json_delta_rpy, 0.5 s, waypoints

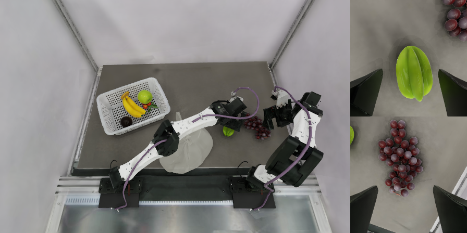R 274 -419 132, 56 24 -79, 39 -92 -1, 86. L 300 -235 53, 41 -40 -82, -51 -84 16, 86. Camera -163 18 963, 49 3 -87, 0 -100 -3

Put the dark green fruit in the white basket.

{"right": {"position": {"x": 0.1, "y": 0.1, "z": 0.0}, "rotation": {"roll": 0.1, "pitch": 0.0, "yaw": 0.0}, "grip": 1.00}, "left": {"position": {"x": -3.4, "y": -6.8, "z": -20.0}, "rotation": {"roll": -0.2, "pitch": -0.5, "yaw": 0.7}}}
